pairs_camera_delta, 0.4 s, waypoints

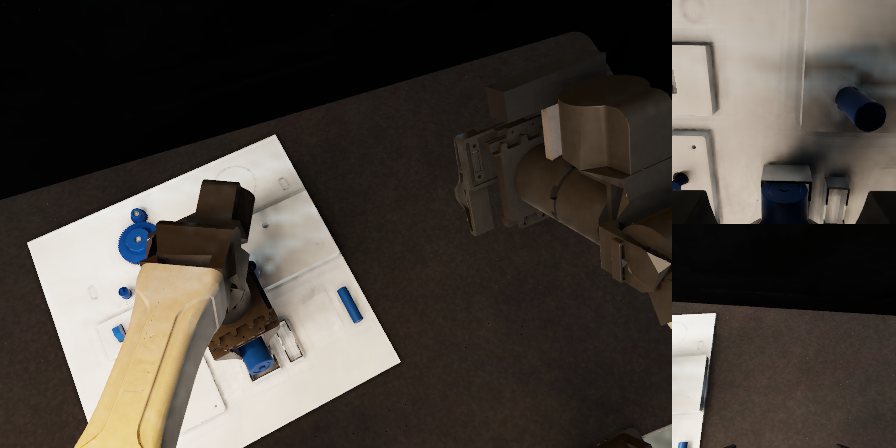R 167 -42 597, -30 -38 87, 91 -38 15, 73. L -105 153 700, -3 36 93, 88 -43 20, 30. Camera 756, 1 -37 -93

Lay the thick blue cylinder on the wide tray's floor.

R: position x=+0 y=+0 z=+0 rotation rx=-0.1 ry=+0.1 rz=+0.0 | L: position x=-2 y=-6 z=+11 rotation rx=+10.4 ry=-3.9 rz=+2.0 grip=-30
